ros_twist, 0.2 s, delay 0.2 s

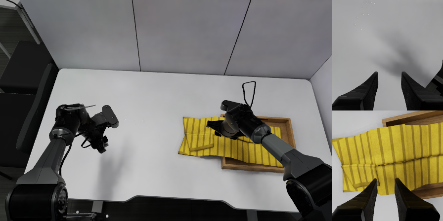R 343 -138 120, 20 0 -98, -19 -98 -4, 28. L 274 294 148, 9 -14 -99, -82 -57 1, 38. Camera -50 50 960, 49 3 -87, 7 -100 0

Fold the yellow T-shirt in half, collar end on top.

right_twist: {linear: {x: -0.010, y: 0.134, z: -0.038}, angular: {x: 0.02, y: 0.01, z: -0.05}}
right_gripper: {position: 0.029}
left_twist: {linear: {x: 0.000, y: 0.000, z: 0.000}, angular: {x: 0.00, y: 0.00, z: 0.00}}
left_gripper: {position: 0.039}
